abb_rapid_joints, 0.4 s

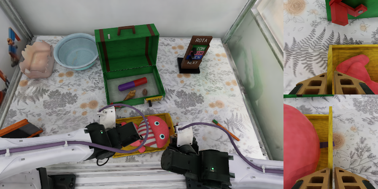R joints 76 53 22 -40 42 62, 147 -172 73, 70 8 -71, 11 -99 1, 5. L joints -67 89 48 -37 -35 -70, 193 82 63, 57 7 -82, 12 -99 0, 5. Camera -5 1 702, 48 -7 -88, -4 -100 6
T_ROB_R: MoveAbsJ [76.5,52.6,21.6,-40.5,42.0,62.1], vmax, fine, tool0;
T_ROB_R: g_MoveTo 5.0;
T_ROB_L: MoveAbsJ [-67.4,88.6,47.6,-37.3,-34.6,-69.7], vmax, fine, tool0;
T_ROB_L: g_MoveTo 4.9;

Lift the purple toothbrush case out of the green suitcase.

T_ROB_R: MoveAbsJ [76.7,52.3,21.5,-40.6,42.0,62.2], vmax, fine, tool0;
T_ROB_R: g_MoveTo 18.8;
T_ROB_L: MoveAbsJ [-67.5,88.1,47.4,-37.2,-35.2,-69.6], vmax, fine, tool0;
T_ROB_L: g_MoveTo 18.5;
